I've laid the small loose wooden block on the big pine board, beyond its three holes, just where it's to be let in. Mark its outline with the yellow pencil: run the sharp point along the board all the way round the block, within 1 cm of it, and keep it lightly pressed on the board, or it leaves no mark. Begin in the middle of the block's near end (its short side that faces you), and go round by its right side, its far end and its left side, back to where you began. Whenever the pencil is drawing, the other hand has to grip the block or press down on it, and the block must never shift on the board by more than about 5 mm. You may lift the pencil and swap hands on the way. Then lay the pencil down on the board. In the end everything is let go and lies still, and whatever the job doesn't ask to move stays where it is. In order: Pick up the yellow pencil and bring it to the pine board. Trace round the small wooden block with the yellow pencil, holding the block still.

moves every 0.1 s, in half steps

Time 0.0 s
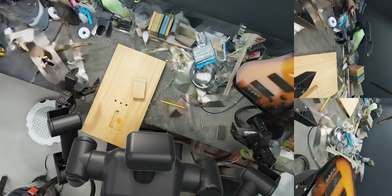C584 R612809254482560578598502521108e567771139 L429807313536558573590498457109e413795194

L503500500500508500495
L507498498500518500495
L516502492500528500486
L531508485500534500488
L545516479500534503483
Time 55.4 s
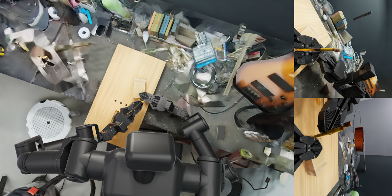C584 R488837287413526542544500590000e578794184 L490826276570526567560529426008e374767212

R504514498 L504506495
R504514498 L501506496
R504514498 L501506496
R504514498 L501506496
R504514498 L501506496
R504514498 L501506496
R504514498 L500506497
R504514498 L500506497
R504514498 L498506496
R504514498 L498506496
R504514498 L500506497
R504514498 L500506497
R504514498 L498506496
R504514498 L498490496
R504514498 L498476493
R504514498 L491454496500502503493
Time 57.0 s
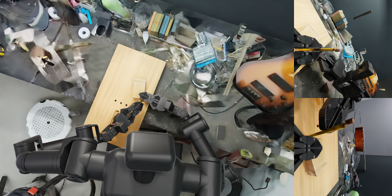C584 R488837287413526542544500590000e578794184 L490824275570528566559529425008e373764214

R504514498 L487440501502504504493
R504514498 L480438507501516513493
R504514498 L476442510498524523493
R504514498 L476448520501526526493
R504514498 L480454520502528524493
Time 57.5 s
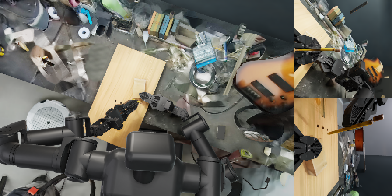C584 R488837287413526542544500590000e578794184 L485814275573541554543534416008e365744226

R504514498 L475468524504528525493
R504514498 L476472527504528525493
R504514498 L476480527503526527493
R504514498 L477482528504526525493
R504514498 L477488528504526525493
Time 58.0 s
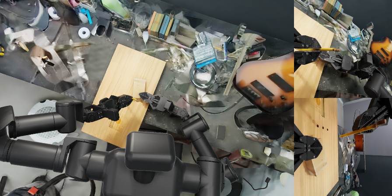C584 R488837287413526542544500590000e578794184 L477810279572561533508539408008e366721236

R504514498 L475494531504526528493
R504514498 L475498531504524528493
R504514498 L476502532506524526493e505494514
R504514498 L480506530506524526493e502518511
R504514498 L480512525504522528493
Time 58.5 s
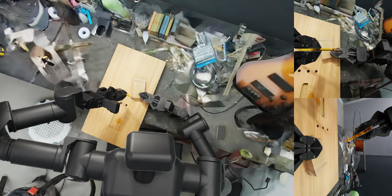C584 R488837287413526542544500590000e578794184 L470813285558579518476538411008e367718240

R504514498 L482514524506520526493
R504514498 L483520523504520528493
R504514498 L484526518503520530493e549428593
R504514498 L485530517504522532493
R504514498 L485534514504520532493
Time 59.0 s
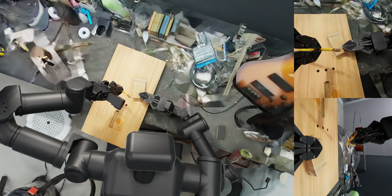C584 R488837287413526542544500590000e578794184 L464820290537592513452531418008e377712255

R504514498 L487534515504520532493
R504514498 L489538512504520532493
R504514498 L492542511505518534493
R504514498 L494546508505518534493
R504514498 L498548506505516534493
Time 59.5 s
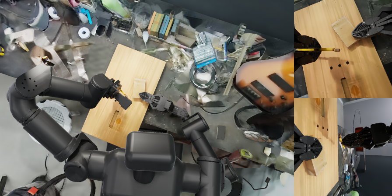C584 R488837287413526542544500590000e578794184 L459830294508599514433515427008e397706275

R504514498 L499550502504514532493
R504514498 L504546498503512527493
R504514498 L504536498503510520493
R504514498 L507530498504508515493
R504514498 L507526498502506514493
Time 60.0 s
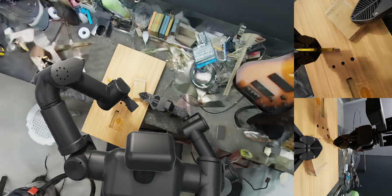C584 R488837287413526542544500590000e578794184 L458840295487598518426502433008e417712286

R504514498 L508522496500504510493
R504514498 L508512499e514520508
R504514498 L507510498
R504514498 L507512498
R504514498 L506512499
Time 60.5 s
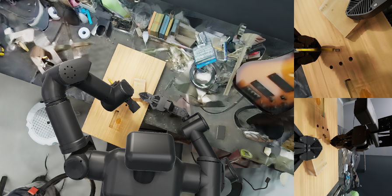C584 R488837287413526542544500590000e578794184 L458843295484597518425500434008e421716288

R504514498 L507512500
R504514498 L506508499
R504514498 L507508498
R504514498 L506508499
R504514498 L506506499500502500529
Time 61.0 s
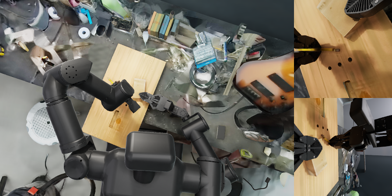C584 R488837287413526542544500590000e578794184 L458845295484597518425500434010e421718288

R504514498 L506502499500502500529
R504514498 L507502498500502500524
R504514498 L506500499501502498509
R504514498 L507500498
R504514498 L507500498
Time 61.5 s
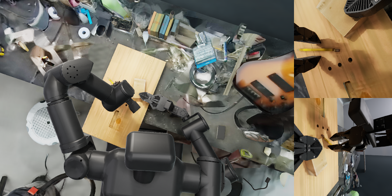C584 R488837287413526542544500590000e578794184 L458846295483597519425500434036e422718288

R504514498 L507500498
R504514498 L507500498
R504514498 L507500498
R504514498 L507500498
R504514498 L507500498
R504514498 L504500498
R504514498
R504514498
R504514498
R504514498
R504514498
R504514498
R504514498
R504514498
R504514498
R506502499 L500490500500500500509
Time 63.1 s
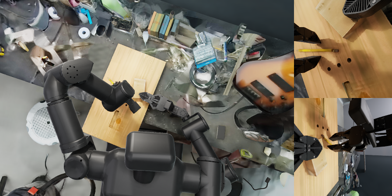C584 R488837287413526542544500590000e578794184 L459845295484597519424500434037e422718288

R504490501 L500478500500500500509
R504478501 L499472502500498500507
R503468502 L500470503
R504464505 L503470502
R504472505 L503476502
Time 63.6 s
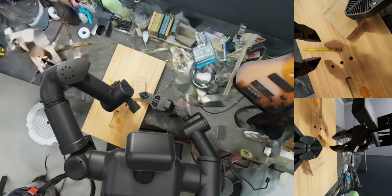C584 R489832287414528542544501590000e580793183 L458839294484597518425500434045e420713287

R508472503500502500540 L502476504500500500510
R510470503498502499540 L500472503500500500510
R512466501500502497534 L502468504500500500508
R513466502501502498516 L502468501
R512466501501500498505 L502468504
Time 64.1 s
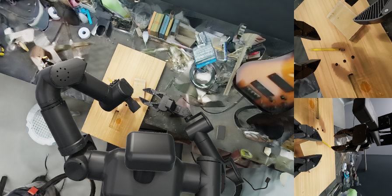C584 R491826287414530542544501590039e583792182 L458832294484597517425499434055e418708285

R508478503 L500480503
R503486502 L500492503
R502494501
R500492503
R500494503
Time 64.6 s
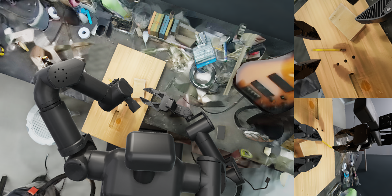C584 R491825287415531542544501590040e584791182 L458831295484597518425500434055e418706285

R500494503
R502494501
R502492501
R500492503
R500494503
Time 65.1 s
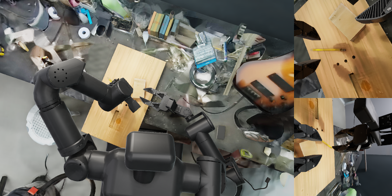C584 R491825287415531542544501590040e584791182 L458831295484597518425499434055e418706285

R500494503
R500494503
R500494503
R500494503
R500494503
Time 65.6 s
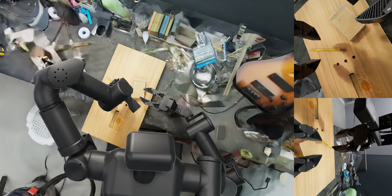C584 R491825287415531542544501590040e584791182 L458831295484597518425500434055e418706285

R500494503
R500494503
R502496501
done
